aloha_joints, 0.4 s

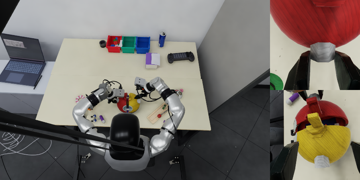R joints -101 -51 86 24 71 33 62, 328 -31 182, -5 71 -70, 97 -13 -21, 64. L joints -89 55 -75 3 -28 46 -68, 312 105 109, 0 -27 -96, -100 -1 0, 28. Camera -110 -47 1058, 47 3 -88, 2 -100 -2
[-1.562, 0.958, -1.312, 0.061, -0.487, 0.809, -1.179, 0.33, -1.761, -0.897, 1.498, 0.421, 1.236, 0.572, 1.090, 0.77]

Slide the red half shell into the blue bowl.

[-1.561, 0.953, -1.309, 0.059, -0.488, 0.804, -1.176, 0.00, -1.761, -0.897, 1.498, 0.421, 1.236, 0.572, 1.090, 0.77]
